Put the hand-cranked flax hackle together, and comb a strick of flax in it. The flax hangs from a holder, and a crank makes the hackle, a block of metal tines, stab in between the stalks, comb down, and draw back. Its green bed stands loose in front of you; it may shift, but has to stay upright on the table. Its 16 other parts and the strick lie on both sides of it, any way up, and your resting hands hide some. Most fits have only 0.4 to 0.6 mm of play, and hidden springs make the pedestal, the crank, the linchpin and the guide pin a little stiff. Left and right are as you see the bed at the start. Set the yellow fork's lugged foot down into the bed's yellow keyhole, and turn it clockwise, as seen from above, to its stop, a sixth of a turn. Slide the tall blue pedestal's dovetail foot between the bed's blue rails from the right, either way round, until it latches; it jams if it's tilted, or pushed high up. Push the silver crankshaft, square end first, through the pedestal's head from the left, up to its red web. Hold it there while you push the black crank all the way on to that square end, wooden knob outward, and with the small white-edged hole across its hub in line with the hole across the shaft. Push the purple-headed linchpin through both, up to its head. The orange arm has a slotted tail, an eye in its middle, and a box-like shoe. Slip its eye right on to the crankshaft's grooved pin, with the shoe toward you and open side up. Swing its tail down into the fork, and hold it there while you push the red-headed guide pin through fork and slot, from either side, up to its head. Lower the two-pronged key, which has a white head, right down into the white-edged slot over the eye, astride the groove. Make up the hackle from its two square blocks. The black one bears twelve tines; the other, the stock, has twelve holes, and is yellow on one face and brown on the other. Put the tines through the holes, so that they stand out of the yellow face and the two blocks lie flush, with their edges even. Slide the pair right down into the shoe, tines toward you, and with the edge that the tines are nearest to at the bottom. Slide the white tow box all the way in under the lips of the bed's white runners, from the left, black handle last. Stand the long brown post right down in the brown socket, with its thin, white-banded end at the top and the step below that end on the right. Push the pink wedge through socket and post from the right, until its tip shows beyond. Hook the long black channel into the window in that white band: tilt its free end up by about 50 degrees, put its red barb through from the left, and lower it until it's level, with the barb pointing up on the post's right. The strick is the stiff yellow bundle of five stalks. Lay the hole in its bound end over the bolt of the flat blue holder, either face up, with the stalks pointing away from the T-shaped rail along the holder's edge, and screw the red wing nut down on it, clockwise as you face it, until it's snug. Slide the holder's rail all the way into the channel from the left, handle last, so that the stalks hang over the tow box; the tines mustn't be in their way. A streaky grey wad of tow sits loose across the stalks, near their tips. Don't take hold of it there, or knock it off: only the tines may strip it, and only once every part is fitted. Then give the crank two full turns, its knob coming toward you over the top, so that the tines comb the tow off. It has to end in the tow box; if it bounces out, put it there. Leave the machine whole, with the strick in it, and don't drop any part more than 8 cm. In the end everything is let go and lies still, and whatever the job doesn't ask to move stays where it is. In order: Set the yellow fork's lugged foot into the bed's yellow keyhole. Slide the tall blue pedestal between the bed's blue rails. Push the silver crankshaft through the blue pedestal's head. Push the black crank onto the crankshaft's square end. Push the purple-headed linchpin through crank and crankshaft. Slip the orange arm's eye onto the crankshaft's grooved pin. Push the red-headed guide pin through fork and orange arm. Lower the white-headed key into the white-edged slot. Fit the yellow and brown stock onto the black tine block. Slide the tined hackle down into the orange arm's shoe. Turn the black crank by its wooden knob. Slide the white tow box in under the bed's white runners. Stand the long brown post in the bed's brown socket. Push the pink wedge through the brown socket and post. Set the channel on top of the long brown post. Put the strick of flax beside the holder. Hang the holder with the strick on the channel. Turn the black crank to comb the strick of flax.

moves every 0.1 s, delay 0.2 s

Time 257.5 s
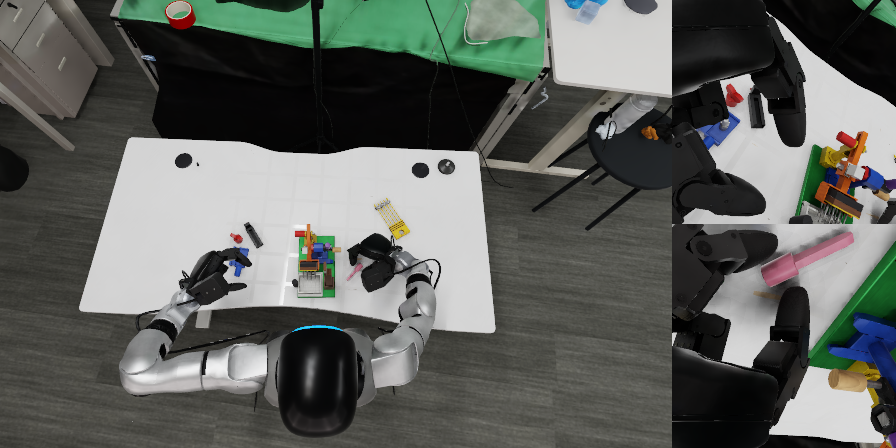C569 R516770321467591474421489560027e547718283 L442728306571571495484510402041e411682251

R499501499500499499484
R499500500500499499490
R500500500500499499490
R501501500500500500490
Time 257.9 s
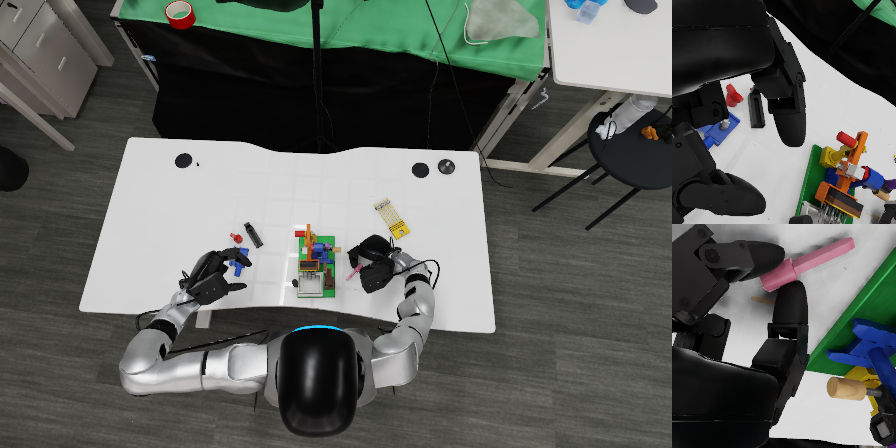C569 R516770321468591474420489560013e546718283 L442728306571571495484510402041e411682251

R500491500
R500482500
R497474501
R496471505
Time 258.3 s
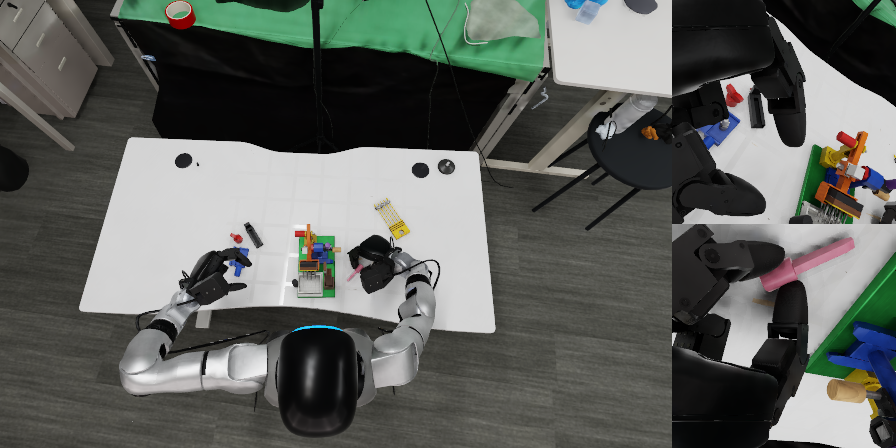C569 R517769320470591472420492559013e548719281 L442728306571571495484510402041e411682251

R497480504
R498488503
R499495502
R500497502
